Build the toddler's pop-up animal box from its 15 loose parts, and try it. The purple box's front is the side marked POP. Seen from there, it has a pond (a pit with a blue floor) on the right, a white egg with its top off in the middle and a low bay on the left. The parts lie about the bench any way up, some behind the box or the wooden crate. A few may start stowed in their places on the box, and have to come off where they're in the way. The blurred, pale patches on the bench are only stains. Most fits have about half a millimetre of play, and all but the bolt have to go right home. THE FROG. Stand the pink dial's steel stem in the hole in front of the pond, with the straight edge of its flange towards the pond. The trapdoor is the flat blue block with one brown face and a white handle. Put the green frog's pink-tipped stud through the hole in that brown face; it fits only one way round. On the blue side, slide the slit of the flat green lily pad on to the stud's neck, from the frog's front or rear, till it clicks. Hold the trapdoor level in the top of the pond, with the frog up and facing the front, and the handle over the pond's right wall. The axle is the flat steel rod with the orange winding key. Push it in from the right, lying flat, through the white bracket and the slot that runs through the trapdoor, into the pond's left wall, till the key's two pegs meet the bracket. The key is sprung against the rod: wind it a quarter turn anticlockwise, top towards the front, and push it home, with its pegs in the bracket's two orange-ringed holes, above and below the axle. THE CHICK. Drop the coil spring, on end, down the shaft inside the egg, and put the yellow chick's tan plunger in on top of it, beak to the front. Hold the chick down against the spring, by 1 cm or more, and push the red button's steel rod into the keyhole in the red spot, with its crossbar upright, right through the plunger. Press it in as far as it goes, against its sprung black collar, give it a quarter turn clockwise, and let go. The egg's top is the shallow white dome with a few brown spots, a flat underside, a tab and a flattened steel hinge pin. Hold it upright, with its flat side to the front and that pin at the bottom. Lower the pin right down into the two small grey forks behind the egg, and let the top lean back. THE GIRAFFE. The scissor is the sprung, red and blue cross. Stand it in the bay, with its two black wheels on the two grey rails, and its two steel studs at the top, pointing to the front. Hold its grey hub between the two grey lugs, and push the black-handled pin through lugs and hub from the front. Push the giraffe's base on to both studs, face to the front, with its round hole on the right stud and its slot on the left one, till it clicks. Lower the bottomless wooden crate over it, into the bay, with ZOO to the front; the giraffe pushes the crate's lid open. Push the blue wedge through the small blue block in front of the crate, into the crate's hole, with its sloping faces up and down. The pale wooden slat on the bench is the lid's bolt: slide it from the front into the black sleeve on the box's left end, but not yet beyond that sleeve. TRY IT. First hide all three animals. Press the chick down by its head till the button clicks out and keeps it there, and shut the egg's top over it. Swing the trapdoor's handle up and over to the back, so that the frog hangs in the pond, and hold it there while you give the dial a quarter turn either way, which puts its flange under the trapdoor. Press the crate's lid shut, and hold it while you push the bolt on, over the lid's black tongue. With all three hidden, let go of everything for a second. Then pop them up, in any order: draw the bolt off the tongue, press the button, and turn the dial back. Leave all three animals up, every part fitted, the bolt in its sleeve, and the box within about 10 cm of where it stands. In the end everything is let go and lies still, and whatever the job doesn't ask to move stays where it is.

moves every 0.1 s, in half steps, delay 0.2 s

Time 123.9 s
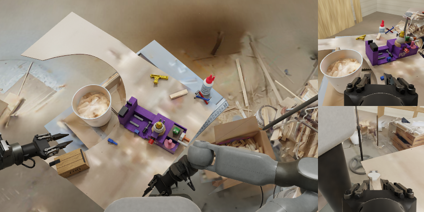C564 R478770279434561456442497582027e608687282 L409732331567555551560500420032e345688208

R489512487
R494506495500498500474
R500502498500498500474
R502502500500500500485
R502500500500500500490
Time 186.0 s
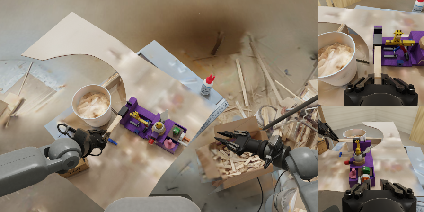C564 R549733335430554547555500583025e619679210 L442752346528577558588504453016e350656264

Le507484505
L502498502e509482509
L502500504
L502500504
L504502504
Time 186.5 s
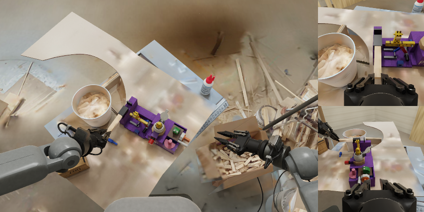C564 R549733335430554547555500583025e619679210 L442752347528577558588504452016e351654264

L506500505
L505498507
L503498506
L503498506
L503498506
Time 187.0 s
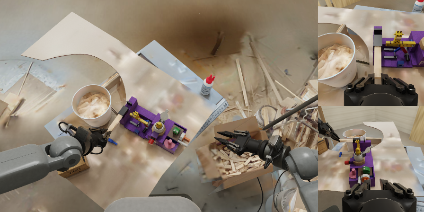C564 R549733335430554547555500583025e619679210 L442752347527577557588504452016e352654266

L502498504
L502498504
L502498502
hold
hold
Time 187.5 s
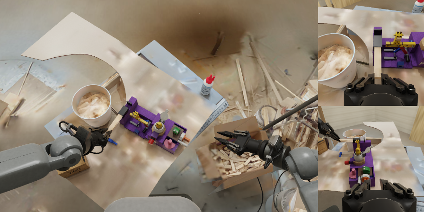C564 R549733335430554547555500583025e619679210 L442752348528577558588504452016e352654266

hold
hold
hold
L503498506
L507498513
L505500511
